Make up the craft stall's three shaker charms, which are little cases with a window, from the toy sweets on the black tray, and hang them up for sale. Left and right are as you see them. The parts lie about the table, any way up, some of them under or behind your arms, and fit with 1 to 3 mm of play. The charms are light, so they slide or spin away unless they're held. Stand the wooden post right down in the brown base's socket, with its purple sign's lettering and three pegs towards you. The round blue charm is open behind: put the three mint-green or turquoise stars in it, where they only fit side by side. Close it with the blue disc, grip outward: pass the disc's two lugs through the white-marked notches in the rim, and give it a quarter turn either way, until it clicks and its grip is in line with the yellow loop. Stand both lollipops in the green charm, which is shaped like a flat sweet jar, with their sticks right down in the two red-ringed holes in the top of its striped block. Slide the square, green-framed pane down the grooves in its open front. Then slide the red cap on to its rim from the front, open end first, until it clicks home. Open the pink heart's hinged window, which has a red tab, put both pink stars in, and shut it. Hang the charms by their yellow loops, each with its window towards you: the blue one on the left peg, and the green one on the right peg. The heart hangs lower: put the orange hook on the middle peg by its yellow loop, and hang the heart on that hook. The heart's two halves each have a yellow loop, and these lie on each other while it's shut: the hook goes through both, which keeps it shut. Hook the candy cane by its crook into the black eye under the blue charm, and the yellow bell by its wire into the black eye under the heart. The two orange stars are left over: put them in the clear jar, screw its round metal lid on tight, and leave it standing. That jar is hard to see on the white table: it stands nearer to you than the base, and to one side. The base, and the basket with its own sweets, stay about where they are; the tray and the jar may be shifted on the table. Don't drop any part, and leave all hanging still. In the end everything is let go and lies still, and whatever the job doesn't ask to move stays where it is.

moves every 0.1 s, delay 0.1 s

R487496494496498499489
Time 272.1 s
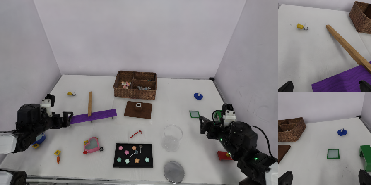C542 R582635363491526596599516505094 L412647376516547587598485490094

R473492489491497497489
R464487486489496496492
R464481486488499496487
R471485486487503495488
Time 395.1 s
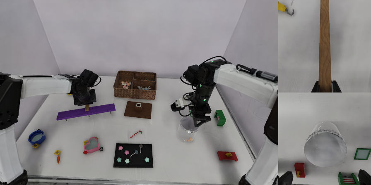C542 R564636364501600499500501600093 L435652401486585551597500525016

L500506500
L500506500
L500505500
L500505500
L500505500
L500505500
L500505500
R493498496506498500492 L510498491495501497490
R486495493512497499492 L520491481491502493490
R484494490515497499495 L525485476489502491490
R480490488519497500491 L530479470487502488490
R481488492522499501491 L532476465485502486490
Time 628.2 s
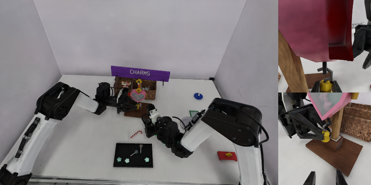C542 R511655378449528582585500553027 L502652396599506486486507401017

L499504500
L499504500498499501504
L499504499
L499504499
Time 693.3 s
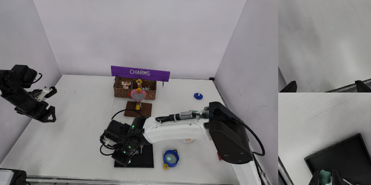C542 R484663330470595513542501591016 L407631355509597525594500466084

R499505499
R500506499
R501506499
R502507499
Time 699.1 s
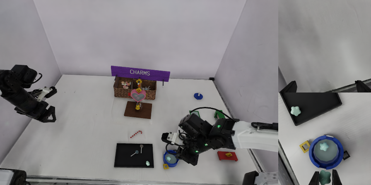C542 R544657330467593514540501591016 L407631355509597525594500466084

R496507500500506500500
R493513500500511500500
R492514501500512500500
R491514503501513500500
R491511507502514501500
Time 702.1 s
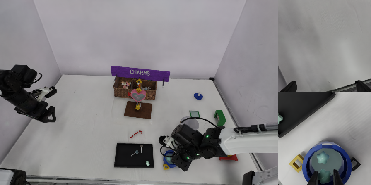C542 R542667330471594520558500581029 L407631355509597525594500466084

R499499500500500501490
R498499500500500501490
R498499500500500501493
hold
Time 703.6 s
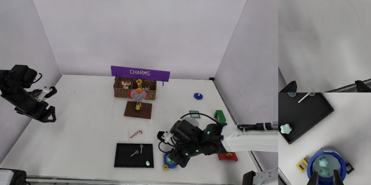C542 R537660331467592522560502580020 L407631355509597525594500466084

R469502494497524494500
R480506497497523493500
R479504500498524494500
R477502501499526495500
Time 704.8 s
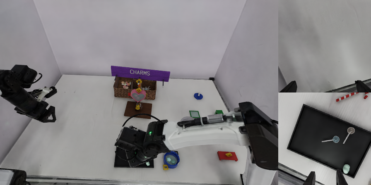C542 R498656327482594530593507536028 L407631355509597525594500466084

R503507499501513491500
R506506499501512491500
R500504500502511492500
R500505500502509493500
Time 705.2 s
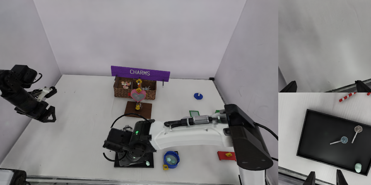C542 R494655327486594530597506525028 L407631355509597525594500466084

R505506500502508492500
R506506500502507492500
R506506501502507492500
R505506500502506492500
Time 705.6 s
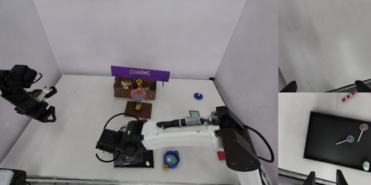C542 R491655326489595530598506518028 L407631355509597525594500466084

R506506500502505492500
R508506500503504492500
R511506501503503492500
R513506501503502493500
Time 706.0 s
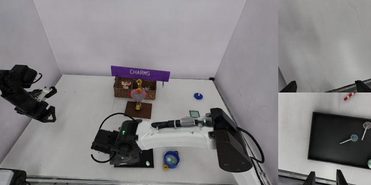C542 R489655326490595530599506514028 L407631355509597525594500466084

R513506501503501493500
R512506502503500493500
R512506502503500493500
R511506501502500494500
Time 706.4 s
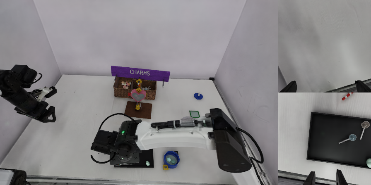C542 R490655326492595531599504513028 L407631355509597525594500466084

R509505501502500495500
R506504500501500497500
R504503500
R502503499
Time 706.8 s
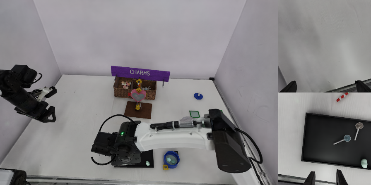C542 R492656327495594533599500514028 L407631355509597525594500466084

R502503499
R502503499
R502503499
hold
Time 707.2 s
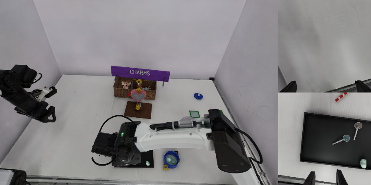C542 R492657326496594533599499514028 L407631355509597525594500466084

hold
R498499500
R498499500
R498499500
R498499500
R498499500
hold
R498499500
hold
R513502502495503500500
R527506504490506500500
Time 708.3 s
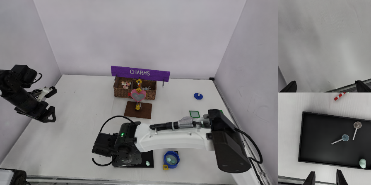C542 R493657326497594533599499514028 L407631355509597525594500466084

R527505503490506500500
R528497504489507502500
R520487503489507506500
R521487500489506506500
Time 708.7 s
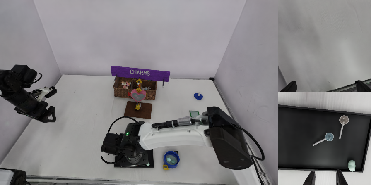C542 R502663327504597524600494508028 L407631355509597525594500466084

R515488499491505506500
R512491499492504505500
R511492498493503504500
R512492498493503504500
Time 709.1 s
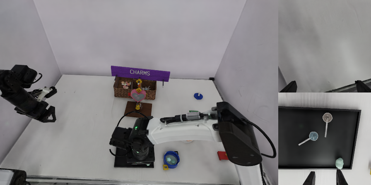C542 R507663327504598517600496504028 L407631355509597525594500466084

R511490500494503504500
R509489501494503505500
R508489500495503505500
R509490500495502504500
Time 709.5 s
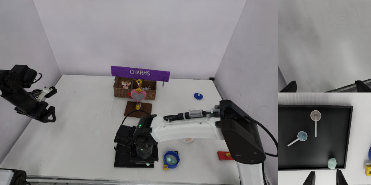C542 R511664327504599512600496501028 L407631355509597525594500466084

R509491499495502504500
R505490500496501504500
R503489500497501504500
R500488500498500504500
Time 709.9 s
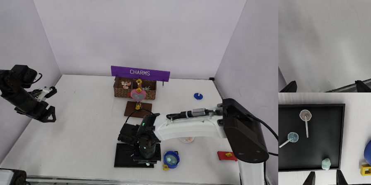C542 R513664327504600509600496499028 L407631355509597525594500466084

R500488499498500504500
R500488500498500503500
R500488500498500503500
R501489500499500503500
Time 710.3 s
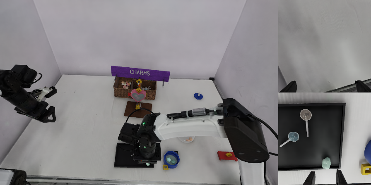C542 R513664327503600508600497499028 L407631355509597525594500466084

R501492500
R502497499
R503502498
R504505499
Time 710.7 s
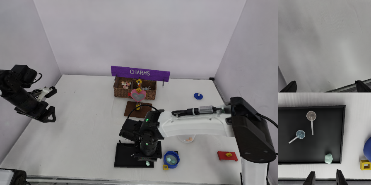C542 R512660328499600508600501498028 L407631355509597525594500466084

R503504499
R502504500
R501503500
R501503500
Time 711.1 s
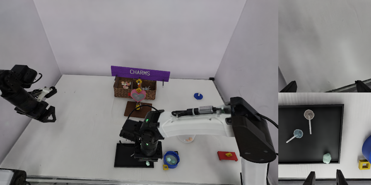C542 R513661327500600508600500499028 L407631355509597525594500466084

R501503500
R501503500
R500502500
R500502501
R500502501
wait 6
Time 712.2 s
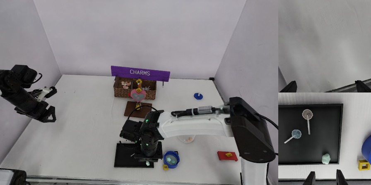C542 R513661327501600507600499499028 L407631355509597525594500466084

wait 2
R499504500
R499509501
R500513501
R500516501500499500500
R499516501
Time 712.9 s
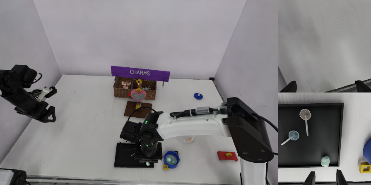C542 R514664327502600507600498499028 L407631355509597525594500466084

R497515502
R494512501
R492509499501498502500
R489505499
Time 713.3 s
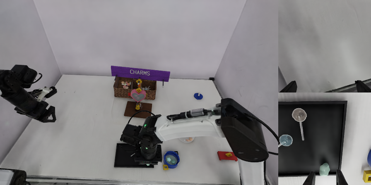C542 R514668327502600507600498499028 L407631355509597525594500466084

R487502498
R485500499
R482497500
R481490500501499503500
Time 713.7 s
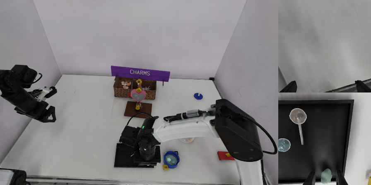C542 R512671328503600506600497500028 L407631355509597525594500466084

R484485498
R491477498
R496472499501500501500
R500467498
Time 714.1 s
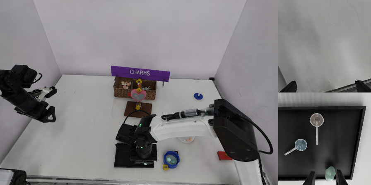C542 R510668328502600507600498500028 L407631355509597525594500466084

R500461499
R499464499501500503500
R497468500502500504500
R496474499502500504500
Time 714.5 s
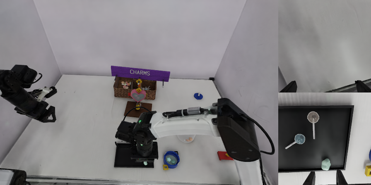C542 R511663328504600506600496500028 L407631355509597525594500466084

R494479499502500504500
R493481500502500505500
R493481501502500505500
R493482501502500505500
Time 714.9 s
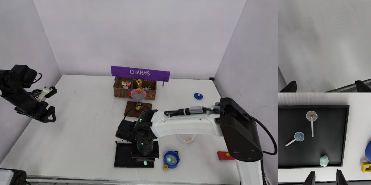C542 R511662328504600506600496500028 L407631355509597525594500466084

R494486501502500504500
R497494500
hold
R501504498
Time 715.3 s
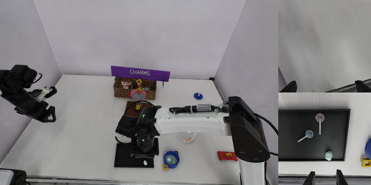C542 R510657329500600508600500500028 L407631355509597525594500466084

R501504498
R501504499
R502504500
R502504500
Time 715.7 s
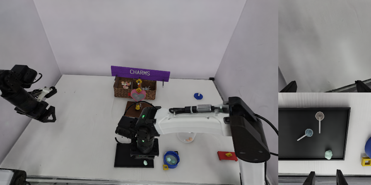C542 R510657328500600508600500500028 L407631355509597525594500466084

R502504500
R502504500
R502504500
R502504500
R502503500
R501503500
R501503500
R501503500
R501503500
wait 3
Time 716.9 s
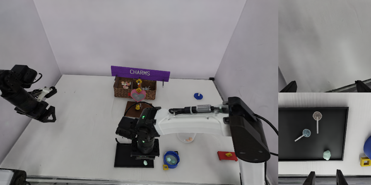C542 R510658328501600508600499500028 L407631355509597525594500466084

R500508500497494500500
R501515500495488499500
R502521499493483499500
R502523498491481499500
R501516499493485500500
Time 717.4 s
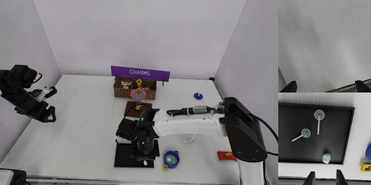C542 R511663328502600505599497511028 L407631355509597525594500466084

R499512499494488502500
R498510498495490502500
R498510497495493502500
R498510498496495502500
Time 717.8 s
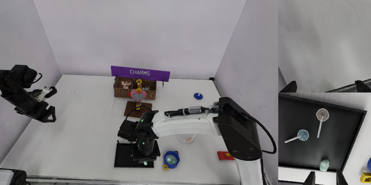C542 R511666328502600502598498520028 L407631355509597525594500466084

R498510498496497501500
R498510498497498501500
R498510499497499501500
R498510499497499502500
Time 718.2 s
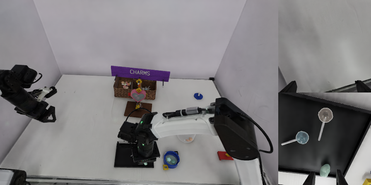C542 R511669328502600501598498521028 L407631355509597525594500466084

R499507498497499502500
R499504498497499501500
R498502499497499501500
R498501499497499501500
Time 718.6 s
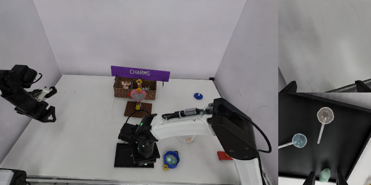C542 R511670328502600501598498521028 L407631355509597525594500466084

R498501499498499501500
R498500499498499502500
R498499499
hold
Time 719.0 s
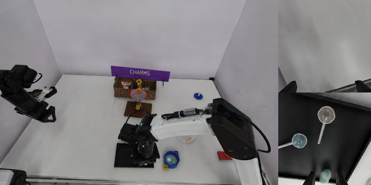C542 R511671327501600500598499522028 L407631355509597525594500466084

hold
hold
hold
R500500500500500500480
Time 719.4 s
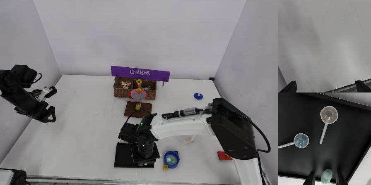C542 R511671327501600499597500522028 L407631355509597525594500466084

R500500500500500500480
R501500500500500500488
R501500500500500500495
R501500500500500500495
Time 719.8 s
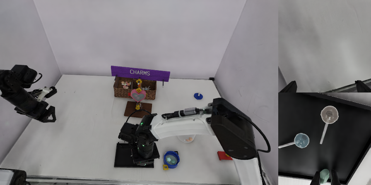C542 R511671327501600499597500522013 L407631355509597525594500466084

R501500500500500499495
R501491500
R501483500
R500484501
R498484501
R495485503
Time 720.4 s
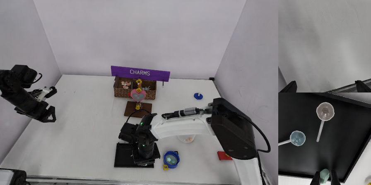C542 R512670327503600498597498522013 L407631355509597525594500466084

R495486503
R494487503501500503490
R494487503501500503490
R494488503501500503490
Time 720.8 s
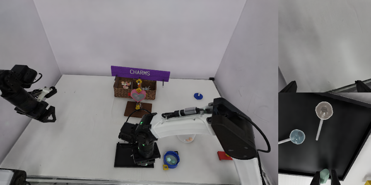C542 R512669327503600498597498522013 L407631355509597525594500466084

R496490502
R498492501
R499496500
hold
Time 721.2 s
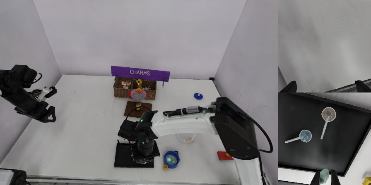C542 R511667327501600499597500522013 L407631355509597525594500466084

hold
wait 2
R496501501500502507490
R493502502499504514490
R491502502498505521490
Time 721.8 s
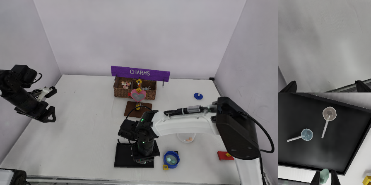C542 R510666327497600498598503522013 L407631355509597525594500466084

R487502503498506525490
R481502504498506527490
R477502504498506528490
R476502504498507529490
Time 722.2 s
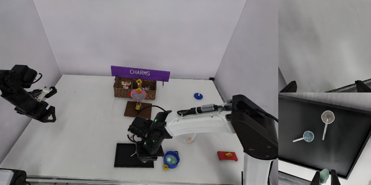C542 R509666328476597496596524516013 L407631355509597525594500466084

R476501504498507530490
R475499504498507530490
R473497505498507531490
R473495506498507532490
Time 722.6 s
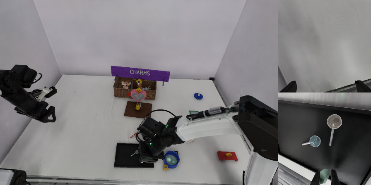C542 R506668329454589496588546509013 L407631355509597525594500466084

R474493506498507532490
R475492506498506531490
R475489506499505530490
R477491505500504525490
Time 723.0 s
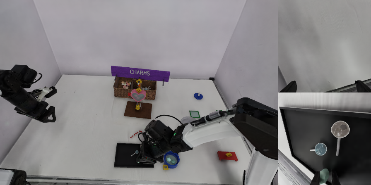C542 R502669330434575497575566502013 L407631355509597525594500466084

R482496503499503520490
R487503501499502514490
R493510499498501508490
R497514498498501505490
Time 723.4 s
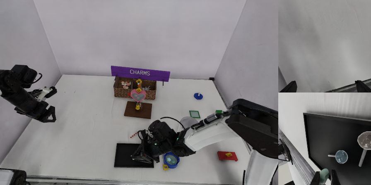C542 R498666331424565500565576501013 L407631355509597525594500466084

R499515497499500503490
R501514497
R502513496
R502511496
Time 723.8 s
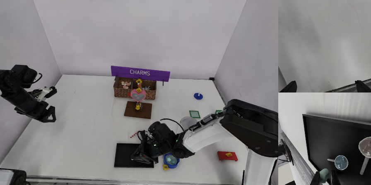C542 R497668332423563500563577501013 L407631355509597525594500466084

R502511496
R503512496
R503512496
R503510496
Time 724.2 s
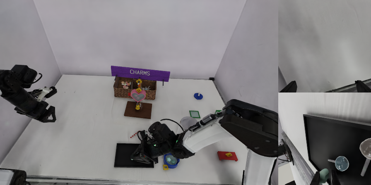C542 R498669331423563500563577500013 L407631355509597525594500466084

R500504498
R500502499
R500502499
R501502499
